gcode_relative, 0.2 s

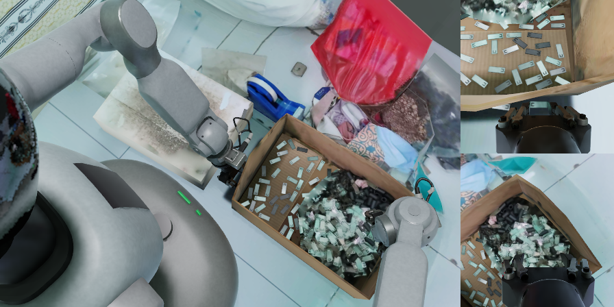R 481 -345 203, 7 -3 -100, -43 -90 0, 69. L 356 -2 6, 10 -34 -94, -96 -26 0, 32. Camera 140 -198 1355, 18 20 -96, 75 -66 0

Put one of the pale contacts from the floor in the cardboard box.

T1 G91 G1 X0.0 Y0.0 Z0.0 A0.0 B0.0 C0.0 S70.2
T2 G91 G1 X1.7 Y-1.6 Z4.9 A-0.3 B0.1 C0.2 S21.1
